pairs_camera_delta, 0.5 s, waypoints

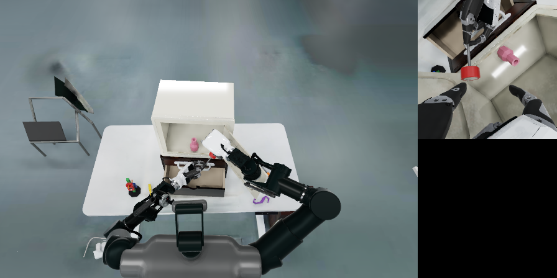R 2 41 1003, -13 15 98, -72 -69 1, 53, tips 10 102 204, 8 180 212, -5 121 139, -23 127 137, -41 133 146. L -12 117 1098, 92 -35 -16, -2 -46 89, 5, tips 4 119 197, 6 155 201, 14 120 137, 31 123 129, 49 129 136. Camera 1267, 1 -57 -82

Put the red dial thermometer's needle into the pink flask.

R: position x=+15 y=+16 z=+38 rotation rx=+2.8 ry=+18.9 rz=-4.5 grip=+4 thumb thumb_x=+0 thumb_y=+0 thumb_z=+0 index index_x=+0 index_y=+0 index_z=+0 | L: rotation rx=-0.1 ry=-0.1 rz=+0.0 grip=-5 thumb thumb_x=+0 thumb_y=+0 thumb_z=+0
